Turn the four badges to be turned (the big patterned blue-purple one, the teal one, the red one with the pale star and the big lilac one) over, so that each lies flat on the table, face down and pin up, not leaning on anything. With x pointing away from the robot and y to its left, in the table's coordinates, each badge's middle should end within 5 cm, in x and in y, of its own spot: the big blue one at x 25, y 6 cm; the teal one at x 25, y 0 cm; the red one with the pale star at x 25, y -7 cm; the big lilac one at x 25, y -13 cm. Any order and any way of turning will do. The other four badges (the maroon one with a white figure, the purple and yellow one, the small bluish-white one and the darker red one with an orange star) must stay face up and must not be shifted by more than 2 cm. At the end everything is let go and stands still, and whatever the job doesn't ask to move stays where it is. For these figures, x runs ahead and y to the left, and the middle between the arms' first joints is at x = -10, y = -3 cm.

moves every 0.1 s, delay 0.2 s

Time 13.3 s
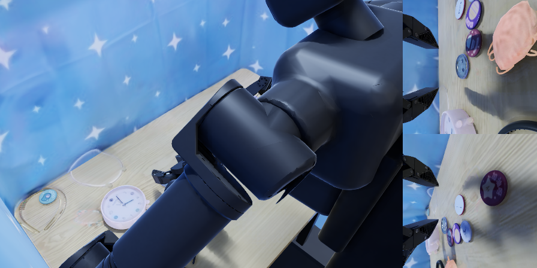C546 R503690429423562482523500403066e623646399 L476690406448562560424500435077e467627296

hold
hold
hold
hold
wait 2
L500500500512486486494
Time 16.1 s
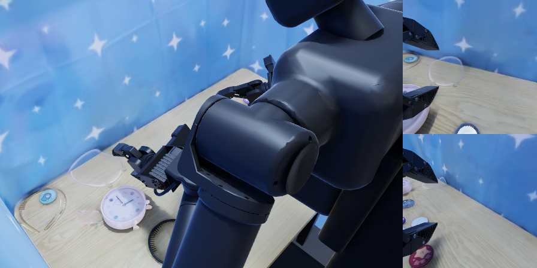C546 R517678451418555517557582508077e651621425 L446679400442559555560577480071e493639288

R517508521515505497500 L471507491511486491500
R518510520514505496500 L470506491511485492500
R517510520513506495500 L472507491511485492500
R517510522514506495500e499508482 L472508491511485491500
R517510521514506494500e498509482 L472508491511486492500
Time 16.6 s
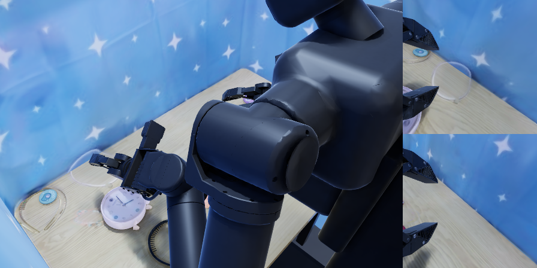C546 R525680462423553537562575523077e653620420 L434681398438558553572569509071e504643290

R518510522513507493500 L471507492511486492500
R517509522513506492500 L472508491511485492500
R517509523513506491500 L471506492512485492500
R517509523512507490500 L472507493512486492500e500504516
R516509523512507490500 L471507492512486493500e495503513
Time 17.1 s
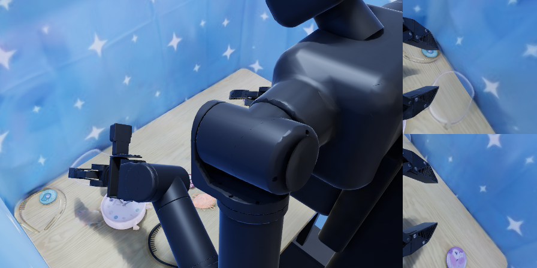C546 R534684475436548560575557535077e651625414 L419685394434557549575550543071e513648300

R515508523512507489500 L471507491511487493500
R516509523511507488500e488513491 L472508492511486493500
R515511522510507488500e487514492 L473510493512486493500
R517513522510508487500 L475512494513486493500e493502513
R513514519509507487500 L477514493511487493500e489500507
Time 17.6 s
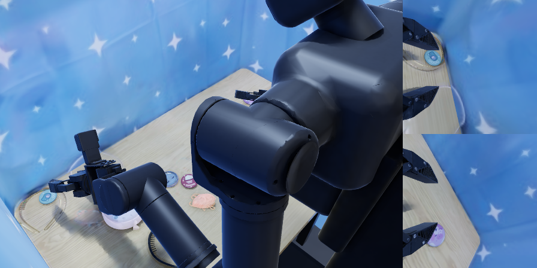C546 R543688487454545577588532534077e646630411 L405689392430555546567528568071e513650309

R509514514506506490500 L480512493508490495500
R507512511505504492500 L486511496508492496500
R504507507503502495500 L493508497505495497500e493499497
R504506505502503495500 L494507497503496497500e489498492
R505506506502503495500 L493507497502496498500
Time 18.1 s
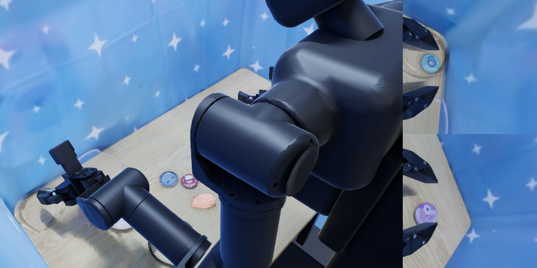C546 R548694494468542585595513529077e640635411 L397694390428555543556509582071e511650314

R504507505502502495500 L495508499503496498500
R504506505502502495500 L495506499504497498500e492498494
R503506504501502496500 L496506498503497498500e489498490
R503505504501502496500 L495507496501497499500
R504505504502503496500 L498508500502497498500
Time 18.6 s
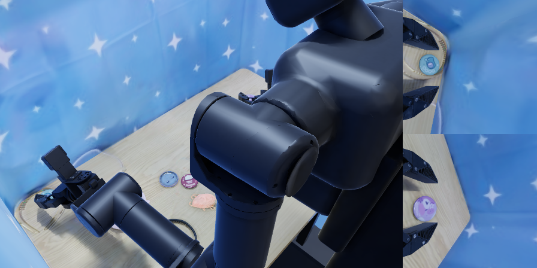C546 R549696496475541588597504526077e638637411 L394696388427554541551503586071e507650312

R503504503501502497500 L498505500502498498500e492498493
R501503501 L498502499e491497490
L499502498
L503504501
R502501501 L502503500
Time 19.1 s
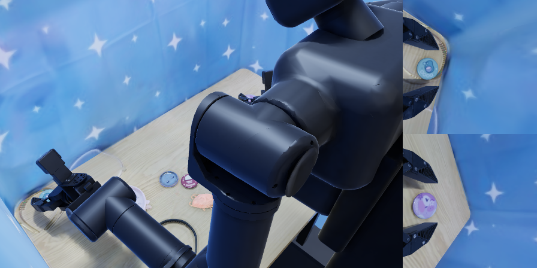C546 R550698497478541589597500524077e636638412 L392697388427554541549500587071e504649310

R502501501 L502503500
L501502500
L501502500
hold
hold
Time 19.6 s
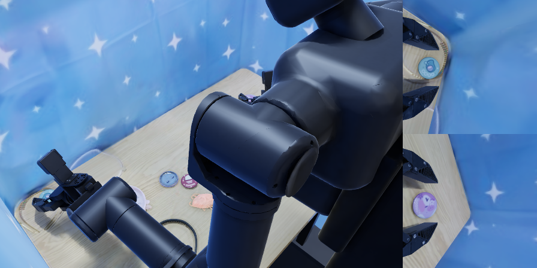C546 R550698497479541589597500524077e636638412 L393698388427555541549500587071e504649310

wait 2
R498508504 L495508503
R497516509 L489517505
R496514506500500501494 L492515504500500500493
R497509502500500501494 L496509502500500500493e488496494
R497505499500500500473 L498503502500500500472e488496489
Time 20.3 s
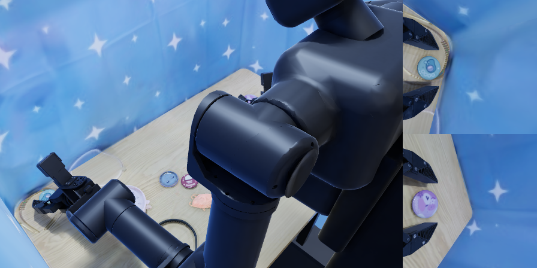C546 R550702500479541589597500523077e634639412 L391702389427555541549500587071e502649312

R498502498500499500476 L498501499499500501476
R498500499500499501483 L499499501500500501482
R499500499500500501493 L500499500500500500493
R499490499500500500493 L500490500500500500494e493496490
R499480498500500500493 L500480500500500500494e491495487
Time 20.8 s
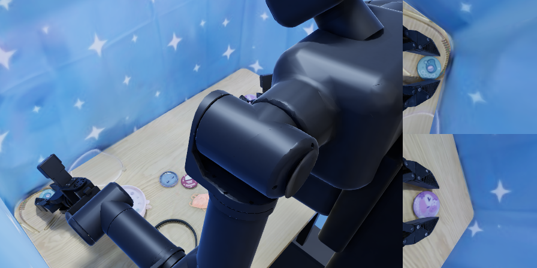C546 R550703500479541589597500523057e633640412 L390704390427554541548500588049e499648309

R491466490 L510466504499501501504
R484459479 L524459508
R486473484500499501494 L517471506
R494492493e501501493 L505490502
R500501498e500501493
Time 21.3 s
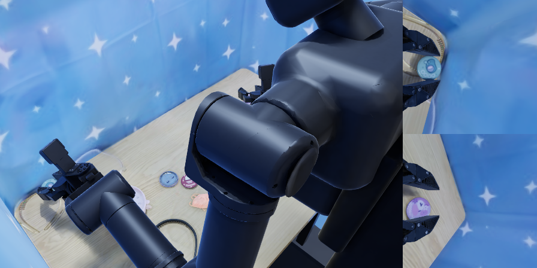C546 R546690496479541589597500523052e636638413 L395691392427555540549500587049e499647305

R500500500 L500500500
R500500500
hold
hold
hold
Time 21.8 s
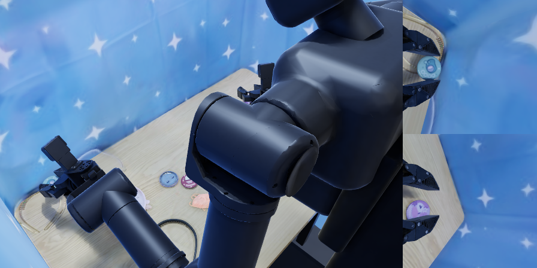C546 R546690495479541589597500523051e636638411 L396690392427555541549500587049e500647305

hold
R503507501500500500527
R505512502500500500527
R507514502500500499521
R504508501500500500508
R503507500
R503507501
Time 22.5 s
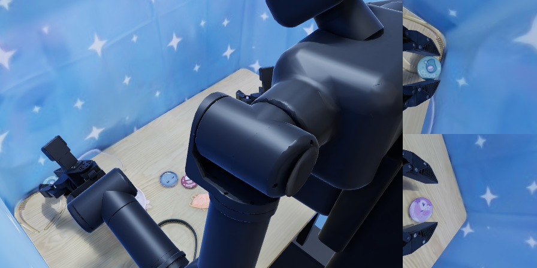C546 R548693496479541589597500523077e635638411 L396690392427555541549500587049e500647305

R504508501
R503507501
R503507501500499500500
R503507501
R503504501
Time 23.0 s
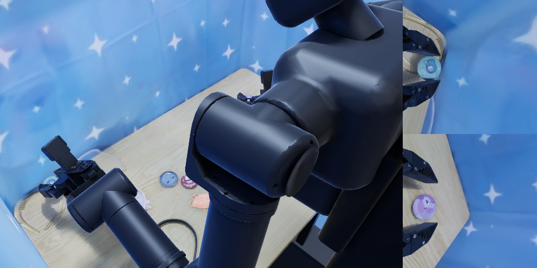C546 R549697496478541589597500524078e635639410 L396690392427555540549500587049e500647305

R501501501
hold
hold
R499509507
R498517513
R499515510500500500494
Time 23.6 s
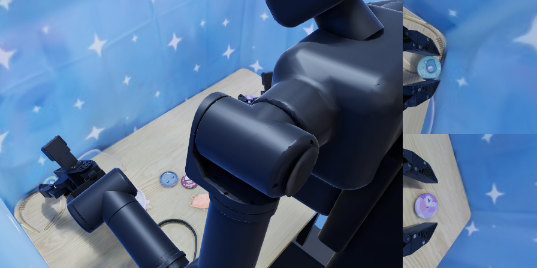C546 R550699497478541589597500524078e635639410 L396690392427555540549500587049e500647305

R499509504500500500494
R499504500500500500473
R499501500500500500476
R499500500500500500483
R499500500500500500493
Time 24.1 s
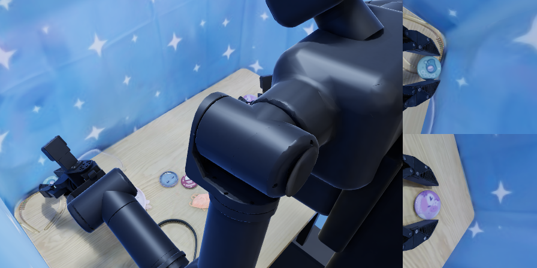C546 R550704500478541589597500524062e632640410 L396690392427555540549500587049e500647305

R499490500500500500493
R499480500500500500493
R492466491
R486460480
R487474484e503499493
